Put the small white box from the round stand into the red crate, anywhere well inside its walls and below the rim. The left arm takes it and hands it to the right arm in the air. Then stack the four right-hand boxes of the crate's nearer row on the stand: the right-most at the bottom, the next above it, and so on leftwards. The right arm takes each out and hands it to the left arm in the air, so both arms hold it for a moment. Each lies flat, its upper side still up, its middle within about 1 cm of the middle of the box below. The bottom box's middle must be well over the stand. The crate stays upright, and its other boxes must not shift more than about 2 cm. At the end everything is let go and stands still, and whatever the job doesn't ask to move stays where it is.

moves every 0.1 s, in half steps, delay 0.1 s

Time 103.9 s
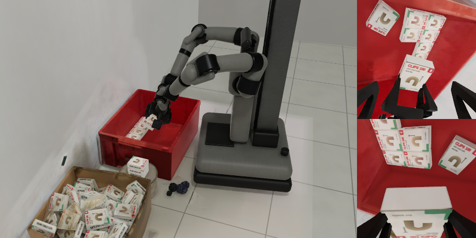C534 R461778654455588488583537459056e525669695 L465761629465587536408461504085e525656574

R500474488503478506490 L494492515501506506500
R501478492503480504490 L496494515501506504500
R505482491500480502490 L496494515503506504500
R501482492501484504490e507492509 L496494515503508504500
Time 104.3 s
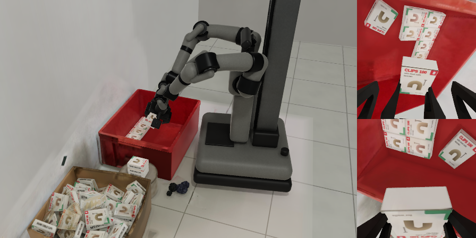C534 R461772650454587482587541474056e527665694 L465760631465586537409460506085e525655576

R499486496501488504490 L496496513501508504500
R501488496500490502490 L497496510501506504500e500494516
R504492497500492500490 L497496510e500492516
R501490496500490500490 L493494511501504504500
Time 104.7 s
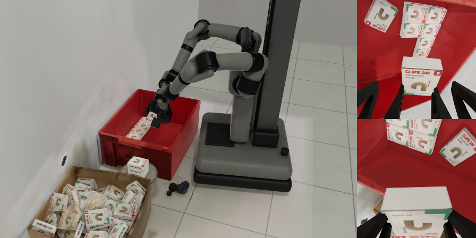C534 R461770650453586478588543481056e528664695 L466760632465586538409459509085e525654577

R502490498500490502490 L492492515503506504500
R500490498500490502490 L494494515503508504500
R502494502502494502490 L495494511501506504500
Re503492490 L497496508
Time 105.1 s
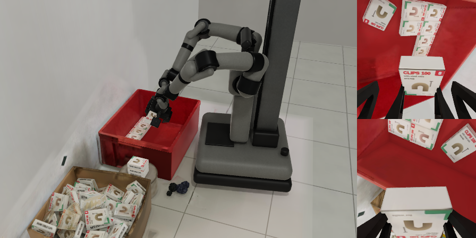C534 R461768648454585475589544486056e529663695 L466759633465585539410458511085e525654578

Re501494492 L497496506
L495498505
R499500494 L495496505
R499500494 L497498505
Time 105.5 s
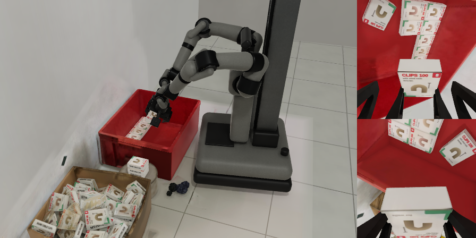C534 R462768650454586477589544487056e529662695 L466759634465585540410458512085e525654578

R501500494 L497498505
L497498505
L497498505
L497498505
L496498503
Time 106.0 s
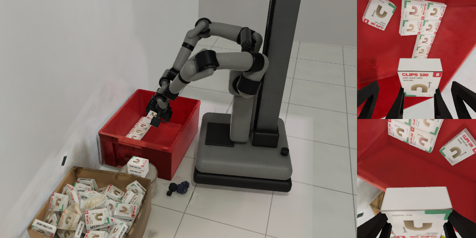C534 R462768650454586476589544487056e529662695 L466759634465585540410458512085e524654578

L496496503
hold
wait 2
L491510519
L483520541500498502500
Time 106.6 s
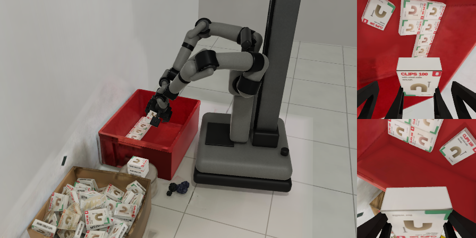C534 R462768650454585476589544487056e529662695 L465759634465585540410458512085e524654578

L483532541
L492542527
L489538512
L491528509
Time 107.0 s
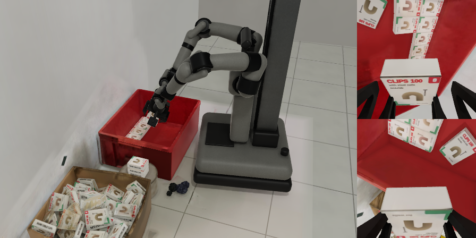C534 R462768650454585476589544487056e529662695 L461765640464584540411456513085e519658583

L495516509
L499510504
L498504500500498500481
L498502500500498500481
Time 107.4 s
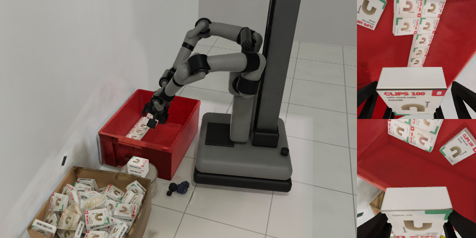C534 R462768650454585476589544487056e529662695 L460767642464584540411456513085e517661584

L500502500500498500469e501496510
L500500500500498500479e502494512
L500498502502498500489
L502500502502498498489
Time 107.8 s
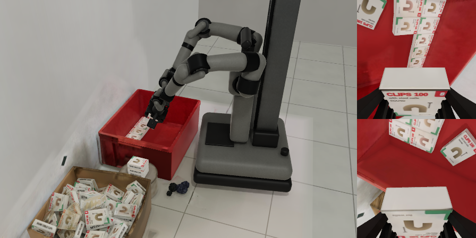C534 R461768650454585477589545487056e529662695 L460768642464584540411456512056e517661586

L502500502502498498489
L502500500
R500498500500498500514
R500498500500498500511 L502500502
R500498500498500500526
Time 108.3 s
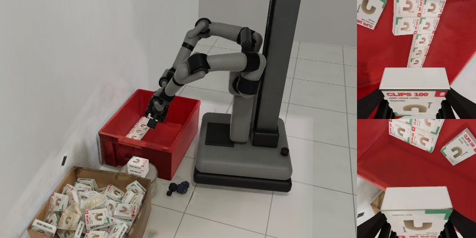C534 R461768650454585476589545487062e529662695 L460768642464584540411456512056e517661586

R501500504500500500519
R502498512500500500510 L499500480
R503498520 L497500462
R507496533502502498500 L491498435497490496490
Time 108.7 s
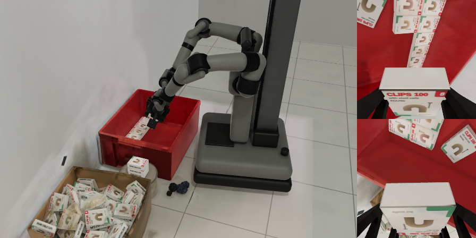C534 R461767649453585475589545487083e529662695 L461768643464584541411456512056e517661585

R507496548e516486510 L489498421497480492490
R506498546502504498500 L491496433499480492490
R506492546501512494500 L491496435499474490490
R511490551500520488500 L492496428498464486490
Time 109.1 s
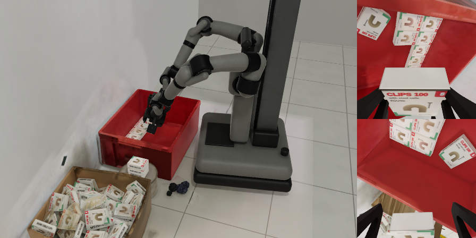C534 R463766655454586476589544486083e532660697 L458767629463585536409459501056e520660579

R513490553500524486500 L490494425500460486490e514506454
R513492547498526486500 L492496424500462486490e513512448
R511492539496526486500 L494496430504462485490
R511492539496526486500e514504530 L502502429505462481490
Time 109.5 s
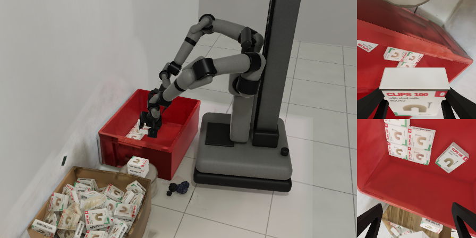C534 R464765663458589481589536473083e534658699 L454765616460588526409464481056e522660573

R512492541496526486500e515506534 L499500432506462483490
R516496540494526485500 L490494431506462485490
R520502540494524485500 L494496430508462485490e513516460
R515500534494522487500 L495496432508462487490e514516458
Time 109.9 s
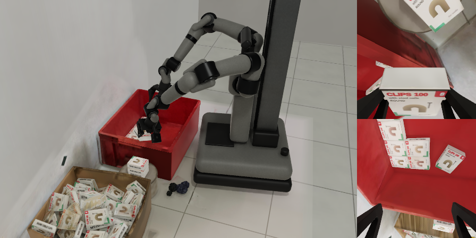C534 R466762670463592484585526455083e537658704 L453765601464591519415476453056e524661567

R512498531496520488500 L501508431508462487490
R510496529497518490500 L501510437508462487490
R508496529495516493500 L503516447510462486490
R508496527495516493500e511506523 L497516460511464490490
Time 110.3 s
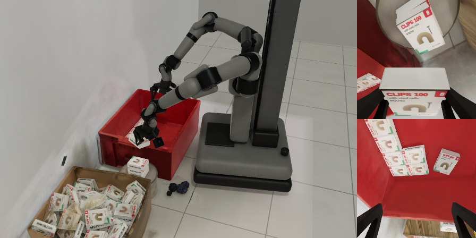C534 R468762674468594485581519444083e538658706 L452766589467593515429486431056e526664562

R508498525495516493500e511508523 L498524468509468493490
R509500525495514493500 L503530475509470493490
R511502523497514492500 L506532487507474493490e497526480
R511502521497512492500 L503528494505478495490e498526482
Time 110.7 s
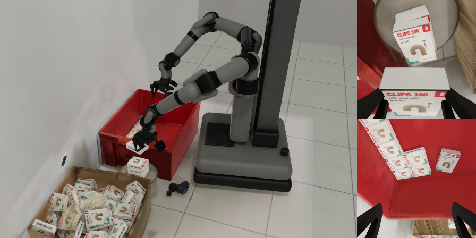C534 R469760677469594484576515437083e540658709 L451769584468594515443493418056e525667560

R509500521497512494500 L507528493505482495490
R509498521495512495500 L510528499507484493490
R509498521495512495500 L504524501506486497490
R509498521497512494500e509510521 L502520502506486497490
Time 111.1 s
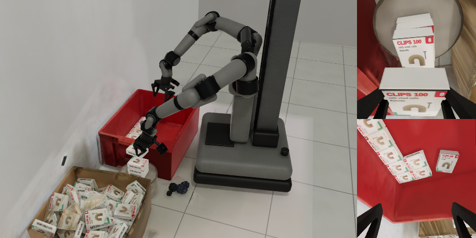C534 R470760680472595484572510431083e541659711 L451775583469594514455498411056e524671557

R507500521497512494500e509512523 L502518500504490497490
R509504523495512495500 L500518498504492499490
R511506521497510494500 L498518500
R511502519497510494500 L498516502
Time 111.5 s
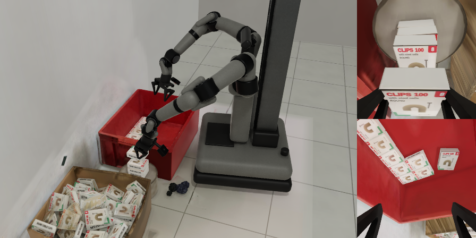C534 R470759683473595483567506426083e543660714 L452779583469594514460500408056e523674557

R508502515497508494500 L498510500
R508502515497508496500 L498508502
R508502515497508496500 L496510503
R508500515497508496500e509510519 L498512502
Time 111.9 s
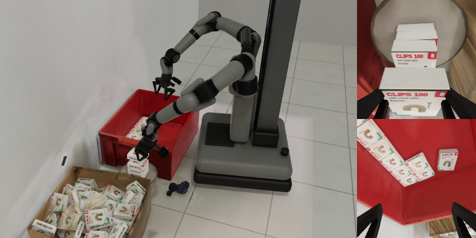C534 R471759685474595482563503423083e544660715 L452781582469594514461501408056e523675557

R506502513499506496500e509512519 L498508502
R508506513 L498504502
R508508511
R505506507
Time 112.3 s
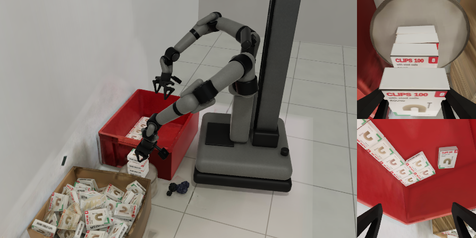C534 R471758685474595481561500421083e545661717 L452783582469594514462501408056e522676557

R505506507 L496498503
R505506507
R505504507
R505504507
R505504505
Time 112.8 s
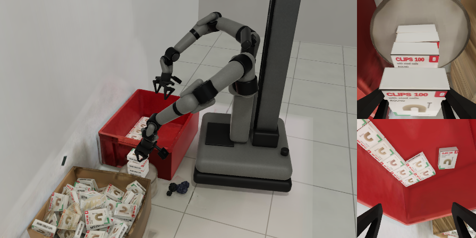C534 R471758686474595481561501421083e545661717 L452783583469594514462501408056e522676557

R505504505
R505504505
R503504508
R503504508
R503502506
R503502506
R503502506
R503502506
R503502504
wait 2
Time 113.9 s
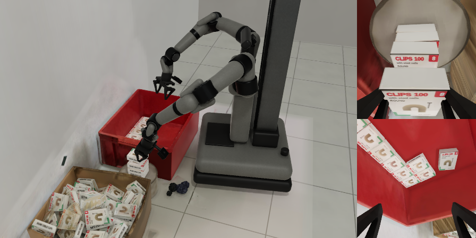C534 R472758686475595482561501420083e545661717 L452782583469594514462501408056e522676557

hold
L500506500
L498512500
L498518500
L498518502
L501516504
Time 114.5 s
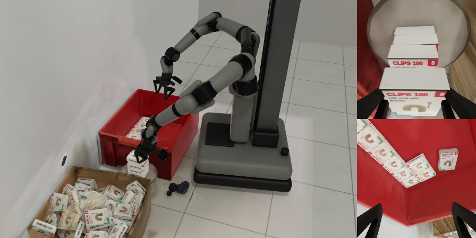C534 R472758686475595482560501420083e545661717 L451785582469594514462501408056e521678557

L500514502
L498510500
L498506500
L498504502
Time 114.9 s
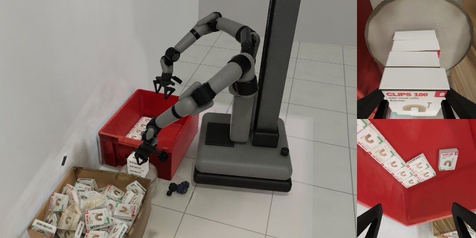C534 R472758686475595482560501420083e545661717 L451787582469594514462501408056e521679558

L499502504
L498502502500500500514
L498500502500500500507
L500500502500500500520
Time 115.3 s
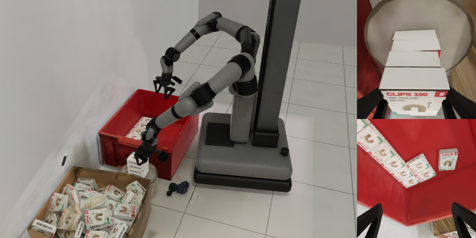C534 R472758686475595482560501420083e545661717 L451788583469594514462501408061e520679558

L502502500500500500515
L502500502500500500517
L504498499500500500510
L504488499502500500505
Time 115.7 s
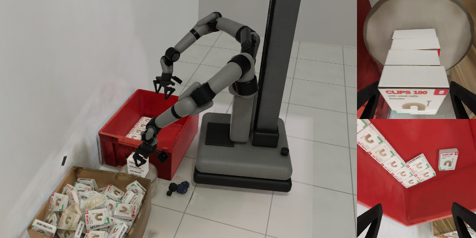C534 R472758686475595482560501420083e545661717 L451788583469594514462500408083e520679558

L504480499
L506468501
L506458501
L506448501
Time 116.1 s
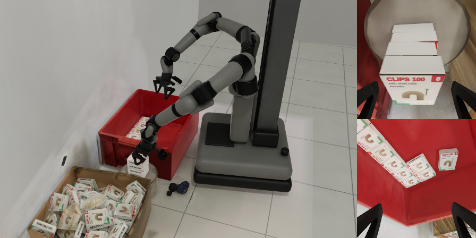C534 R472758686475595482560501420083e545661717 L450784583468594513461500408085e521678558

L508442501
L510436501
L510434503
L516436502e532472481
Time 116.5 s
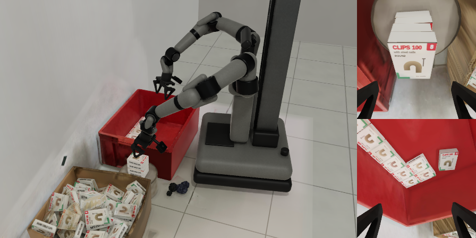C534 R472758686475595482560501420083e545661717 L450771582467594513462499408085e526670556

L520442501e535474479
L520456497
L517468494
L514486498
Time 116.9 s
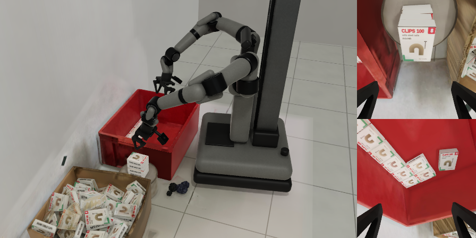C534 R472758686475595482560501420083e545661717 L452760583467593514461501408085e531665554

L512498500
L512506500
L514506500
L512506500
L512508500
L512506500
L512506500
L512506500
L512506500
L512506500
L512506500
